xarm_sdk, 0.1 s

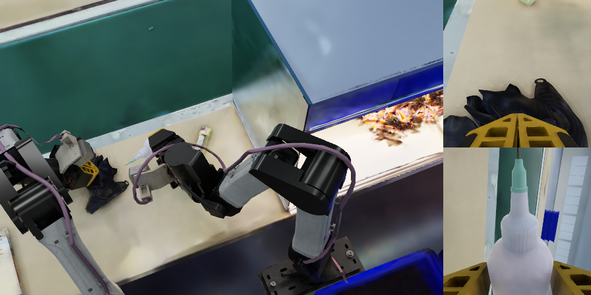R 353 18 105, 90 24 -36, 34 13 93, 44. L 377 172 48, -1 -82 -58, -100 -3 5, 0. Camera -239 105 1075, 48 -19 -86, -37 -93 0
right.set_servo_cartesian([353.4, 17.7, 104.9, 111.0, 1.9, 105.5])
right.set_gripper_position(392)
left.set_servo_cartesian([376.7, 171.5, 48.4, 175.3, -54.6, -84.6])
left.set_gripper_position(0)

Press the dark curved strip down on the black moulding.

right.set_servo_cartesian([346.0, -13.0, 86.0, 113.1, -20.8, 83.8])
right.set_gripper_position(302)
left.set_servo_cartesian([377.7, 174.3, 45.0, 175.5, -52.7, -85.4])
